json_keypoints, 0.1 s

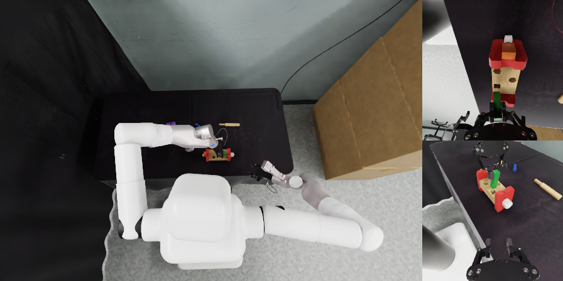R 246 -265 81, 44 70 -57, 85 -53 1, 33. L 337 -106 118, -12 -38 -92, 99 -1 -12, 14. Camera 19 -23 1189, 35 -2 -94, -4 -100 1
{"right": {"points": [193.4, -348.7, 149.4, 223.1, -251.1, 80.8, 268.6, -279.2, 81.3]}, "left": {"points": [350.6, -60.3, 227.8, 353.7, -105.9, 115.5, 319.8, -105.6, 119.7]}}

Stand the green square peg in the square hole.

{"right": {"points": [193.2, -349.0, 149.1, 222.7, -251.1, 80.7, 268.8, -279.7, 81.2]}, "left": {"points": [350.7, -61.0, 225.7, 346.5, -106.1, 114.2, 326.7, -105.9, 116.6]}}
